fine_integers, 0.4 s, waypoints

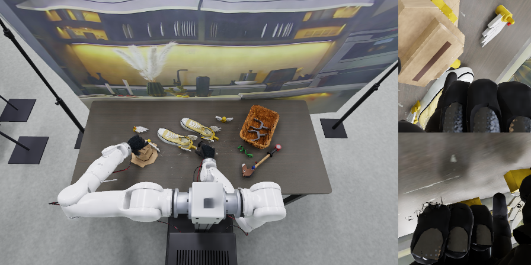R 428 29 28, 41 76 -50, -88 48 1, 23, tips 4 -140 201, 6 -166 193, 2 -128 109, 15 -127 98, 24 -125 89. L 405 388 106, 2 1 -100, 90 -44 1, 59, tips -34 123 197, -23 194 194, -18 123 105, -6 123 92, 0 126 80. Camera -151 42 1347, 47 -2 -88, 0 -100 2
42822,2866,2760,-11007,18609,6463,2325,426,-13990,20148,625,-16606,19304,230,-12847,10943,1514,-12699,9778,2434,-12513,8942,40506,38797,10609,-26610,-16682,-373,5862,-3429,12316,19721,-2288,19354,19424,-1812,12267,10484,-602,12284,9243,-25,12592,8011

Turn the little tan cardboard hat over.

42819,2878,2749,-11001,18624,6461,2500,461,-14003,20140,632,-16594,19298,229,-12847,10943,1513,-12700,9778,2430,-12515,8937,40343,38803,9314,-26584,-16666,-284,6091,-3381,12357,19714,-2241,19298,19414,-1812,12267,10484,-605,12285,9239,-29,12594,8007
